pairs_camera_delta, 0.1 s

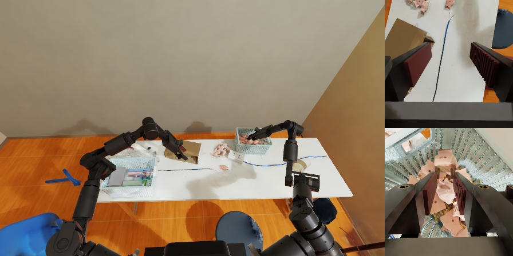R 446 73 1360, -33 25 91, 69 -60 42, 23. L -46 165 1091, 46 53 71, 21 72 -66, 56. Camera 1198, 0 -67 -75

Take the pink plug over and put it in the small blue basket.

R: position x=+2 y=+11 z=+8 rotation rx=+0.1 ry=+0.1 rz=+0.0 grip=-5 | L: position x=-1 y=+0 z=+2 rotation rx=-0.1 ry=+0.5 rz=+0.1 grip=+2
